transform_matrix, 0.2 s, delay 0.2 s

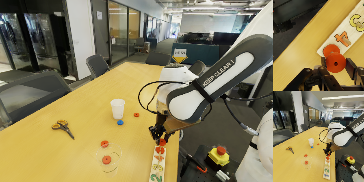R 321 33 73, 0 0 -100, 41 91 0, 37. Camera 118 447 532, 60 -67 -44, -73 -68 4
matrix: -0.911 0.413 -0.001 0.321 0.413 0.911 -0.001 0.033 0.001 -0.001 -1.000 0.073; gripper: 0.037

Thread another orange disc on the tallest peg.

matrix: -0.912 0.411 -0.002 0.321 0.411 0.912 0.000 0.033 0.002 -0.001 -1.000 0.070; gripper: 0.000
